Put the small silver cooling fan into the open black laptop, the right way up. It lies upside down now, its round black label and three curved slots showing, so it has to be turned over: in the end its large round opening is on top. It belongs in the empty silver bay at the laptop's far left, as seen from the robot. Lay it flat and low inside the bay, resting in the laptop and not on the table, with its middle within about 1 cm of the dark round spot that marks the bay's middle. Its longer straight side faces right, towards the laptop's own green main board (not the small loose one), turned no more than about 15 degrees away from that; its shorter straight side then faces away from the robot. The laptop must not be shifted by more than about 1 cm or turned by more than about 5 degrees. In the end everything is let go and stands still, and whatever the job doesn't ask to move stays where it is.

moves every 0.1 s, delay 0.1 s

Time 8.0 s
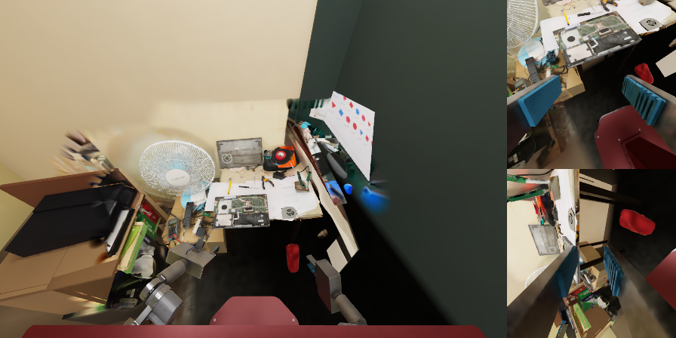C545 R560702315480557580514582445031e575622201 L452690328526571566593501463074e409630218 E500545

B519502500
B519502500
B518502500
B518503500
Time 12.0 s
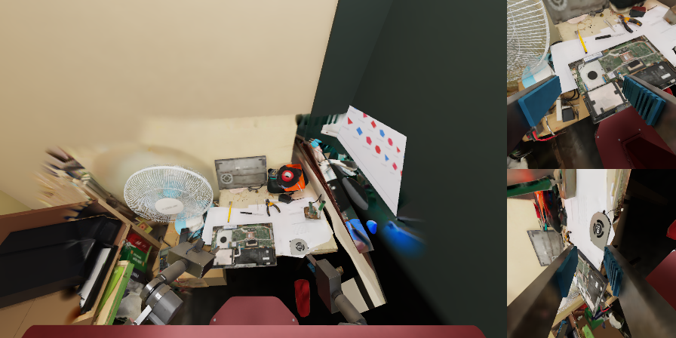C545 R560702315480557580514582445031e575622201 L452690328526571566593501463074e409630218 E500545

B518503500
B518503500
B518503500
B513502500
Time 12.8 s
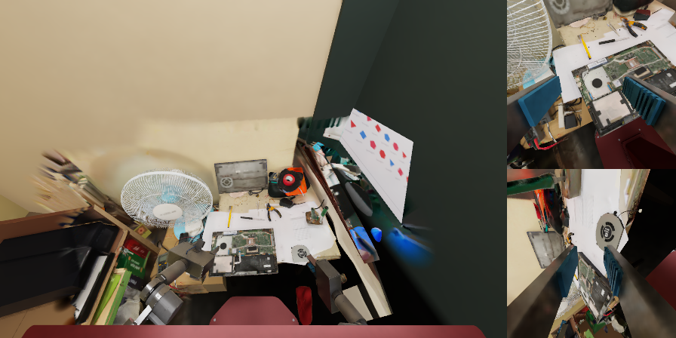C545 R560702315480557580514582445031e575623202 L452690328526571566593501463074e409630218 E500545

hold
R499503506
R498506513
R496511527
R494515538
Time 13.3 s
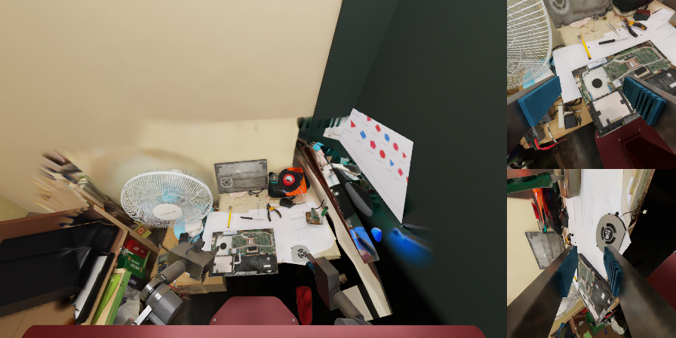C545 R560705319480557579514582444031e575624206 L452690328526571566593501463074e409630218 E500545

R494515540500500500500
R495515536
R496513528
R497512521
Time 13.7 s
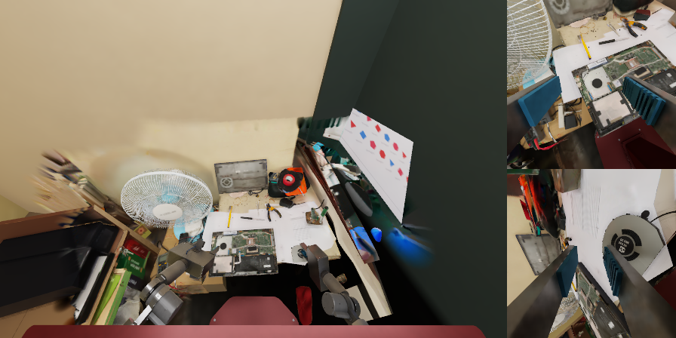C545 R558712334479558579515582444031e574628222 L452690328526571566593501463074e409630218 E500545

R499509512
R499504508
R500502504
hold
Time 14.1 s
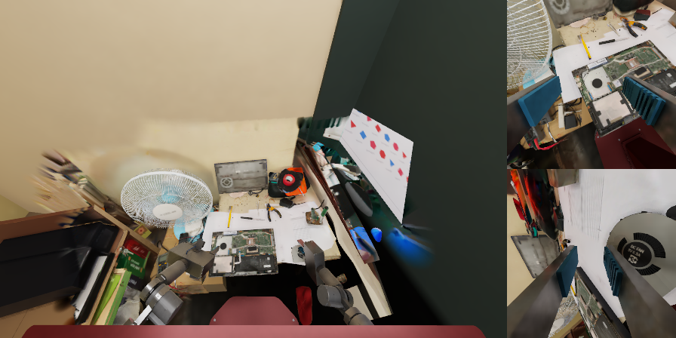C545 R557715338479558579514582444031e574629229 L452690328526571566593501463074e409630218 E500545

hold
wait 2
R500502500
R499504500
R499506500
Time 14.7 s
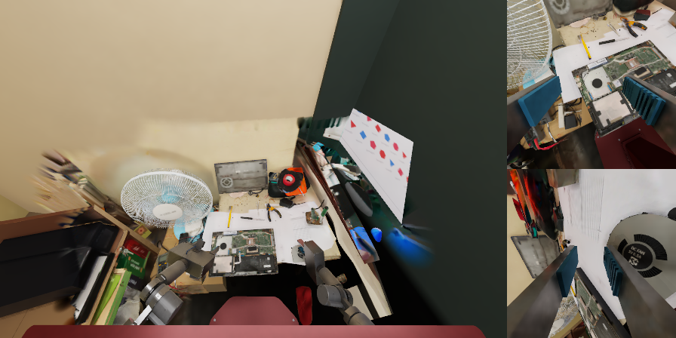C545 R557716338479558579514582444031e575629230 L452690328526571566593501463074e409630218 E500545

R500508501
R500509501
R500508501
R500506501
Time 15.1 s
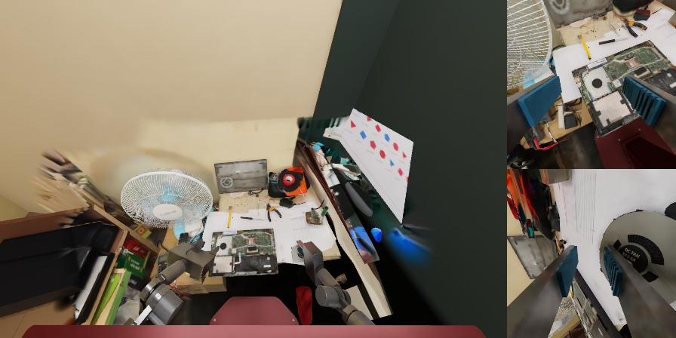C545 R557719339479557579515582444031e576629233 L452690328526571566593501463074e409630218 E500545

R500505500
R502502499
R504501498
R509501496
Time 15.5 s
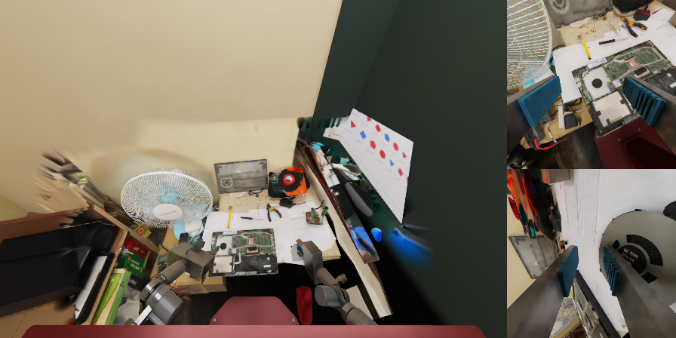C545 R557719340479556580514583446030e577629234 L452690328526571566593501463074e409630218 E500545

R513501495
R514502494
R515501495
R515501495
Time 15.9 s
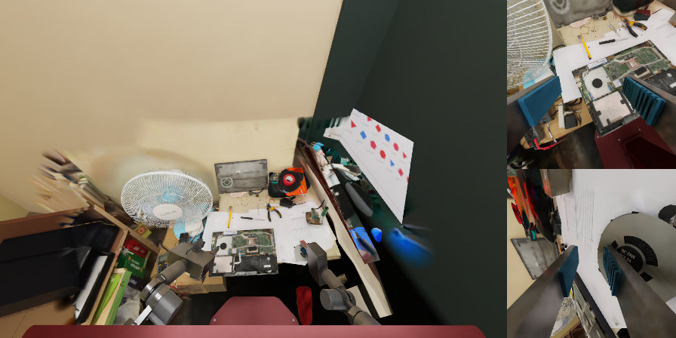C545 R562719338479556580514583446029e581630232 L452690328526571566593501463074e409630218 E500545

R515502494
R515501494
R516501494
R515502494
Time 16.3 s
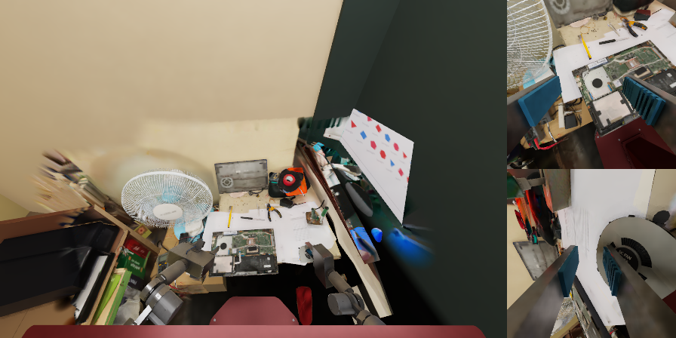C545 R568719336479556580514583446029e586630230 L452690328526571566593501463074e409630218 E500545

R514501495
R510502495
R507502496
R503501498
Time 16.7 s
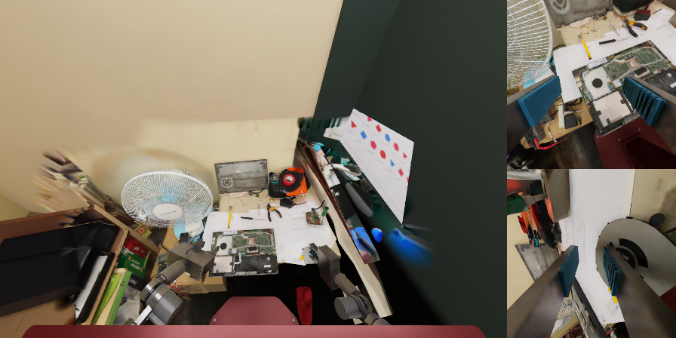C545 R572719335479556580514583446029e590630229 L452690328526571566593501463074e409630218 E500545

R501501499
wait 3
R501501499
R501501496
R501501493
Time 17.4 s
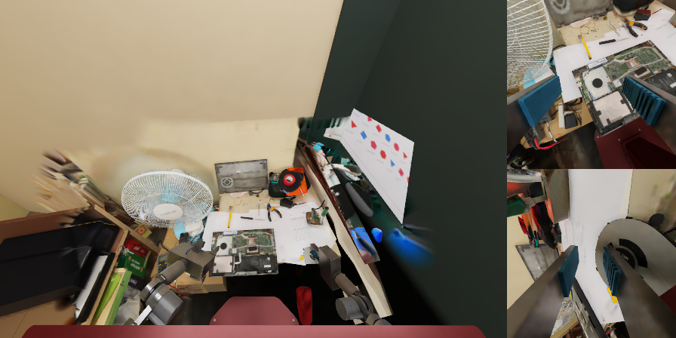C545 R573719334479556580514583446029e590630228 L452690328526571566593501463074e409630218 E500545

R500496495
R500492498
R501491489
R502489481
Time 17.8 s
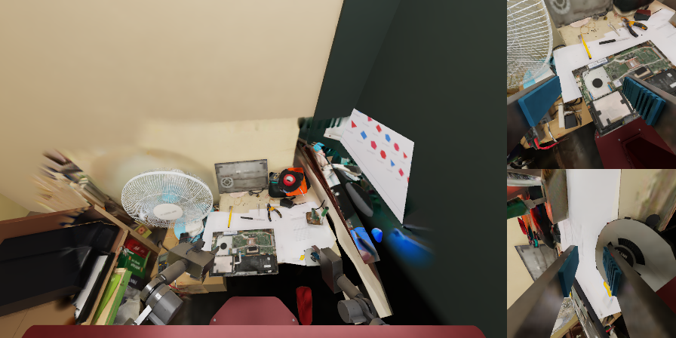C545 R573718332479557579514582444029e591629224 L452690328526571566593501463074e409630218 E500545

R502495475499500500518
R502500474499500500518
R501502477500500500506
R501502481
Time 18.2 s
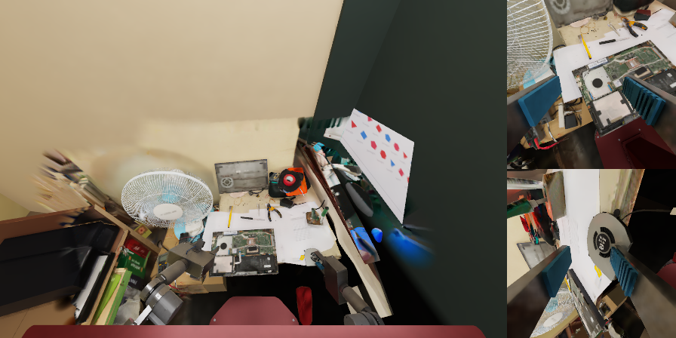C545 R574717322480558579513581443047e591628215 L452690328526571566593501463074e409630218 E500545

R500502487
R500501492
R500500497
hold
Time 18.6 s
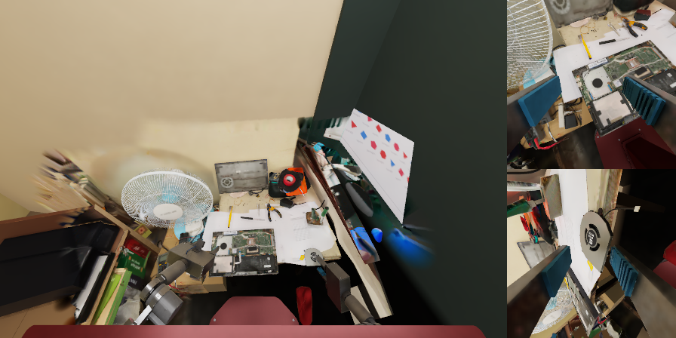C545 R574717316480558579513581443047e591627211 L452690328526571566593501463074e409630218 E500545

hold
hold
R499503503
R498507505
R497511509
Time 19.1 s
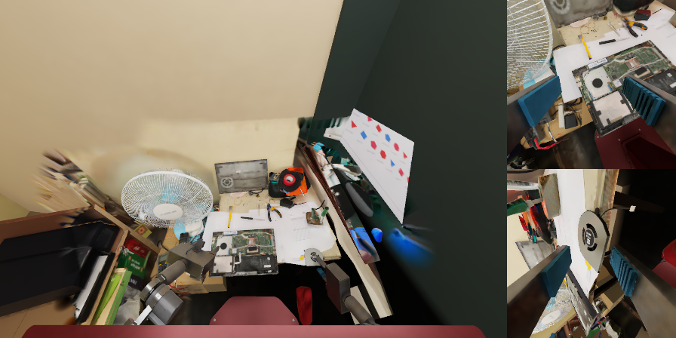C545 R574719317480558579514581443047e591627212 L452690328526571566593501463074e409630218 E500545

R497513512
R496510514
R496508514
R497506510
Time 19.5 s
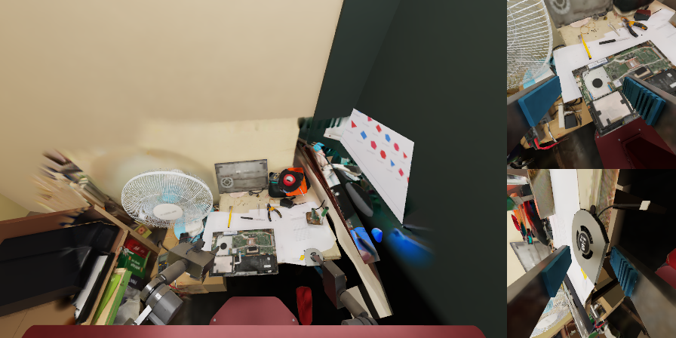C545 R574724321480558579515581444047e591629220 L452690328526571566593501463074e409630218 E500545

R498503507
R499498503501500500495
R500493500501500500495
R501493499500500500487
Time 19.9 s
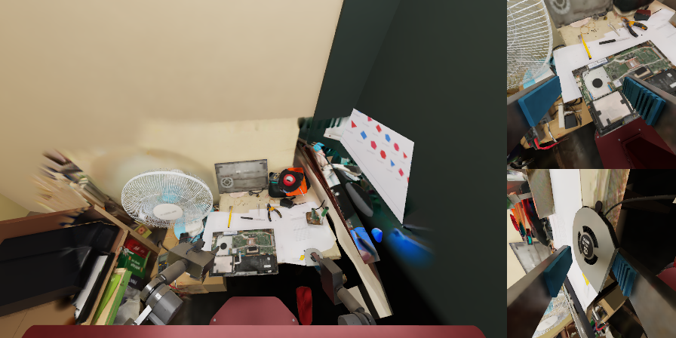C545 R573724324480557579514582444044e590629223 L452690328526571566593501463074e409630218 E500545

R501497496500500500488
R500496497500500500484
R500494498500500500487
R501493499500500500483
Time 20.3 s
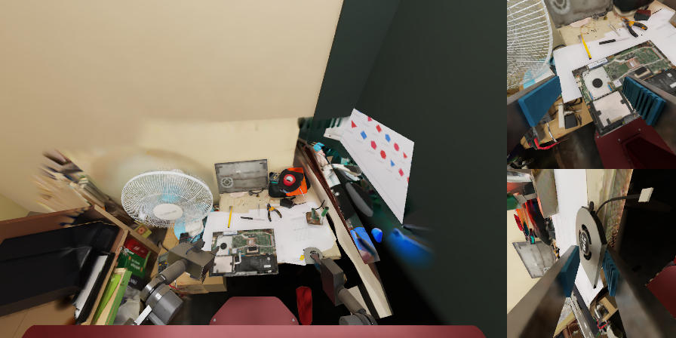C545 R572721323479557579514582444025e590629220 L452690328526571566593501463074e409630218 E500545

R501494499500500500486
R500492501500500500485
R499491503500500500489
R498490505500500500493
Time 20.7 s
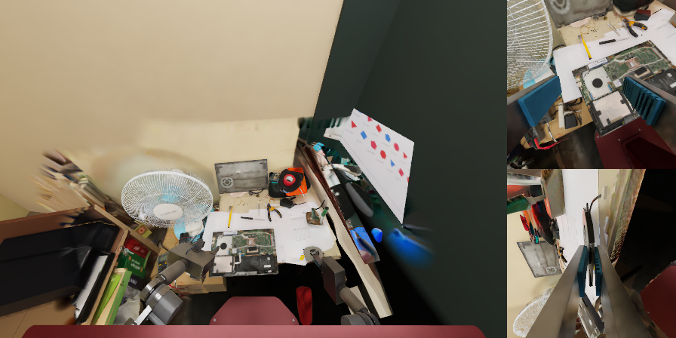C545 R573718324479557580514582445007e590628217 L452690328526571566593501463074e409630218 E500545

R498491505500500500494
R499488505500500500495
R499485504
R499486504
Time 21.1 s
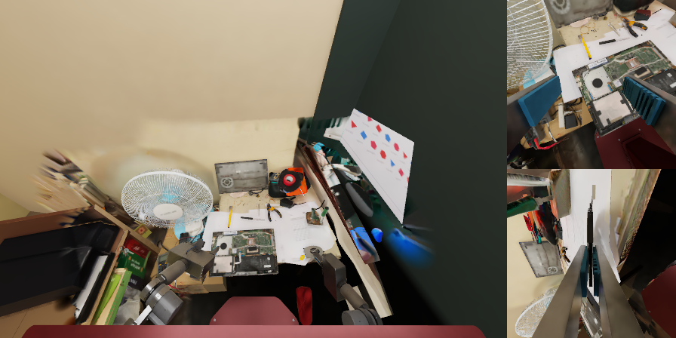C545 R572713325480557579514582445005e589628215 L452690328526571566593501463074e409630218 E500545

R499488504
R499490503
R499493502
R499497501
